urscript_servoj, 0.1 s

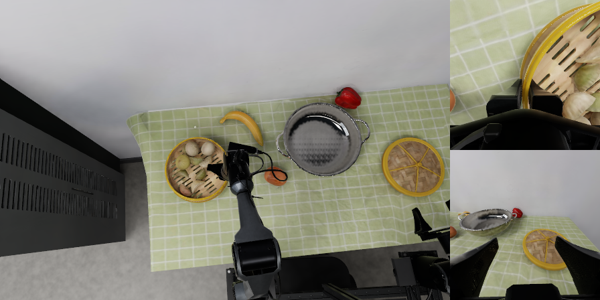R joints 6 0 2 -3 15 5, 184 -274 171, 97 12 -23, 13 -99 3, 100. L joints 5 106 -73 3 61 18, 350 328 81, -1 8 -100, 29 96 7, 8. Camera 179 356 1058, 26 -3 -97, -9 -100 0
servoj([0.0997, -0.0009, 0.0290, -0.0477, 0.2583, 0.0912]) # right
rq_move(0) # right
servoj([0.0843, 1.8530, -1.2824, 0.0544, 1.0731, 0.3088]) # left
rq_move(235) # left

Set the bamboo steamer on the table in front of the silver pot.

servoj([0.0453, 1.7646, -1.1398, 0.0557, 1.0077, 0.3188]) # left
rq_move(255) # left
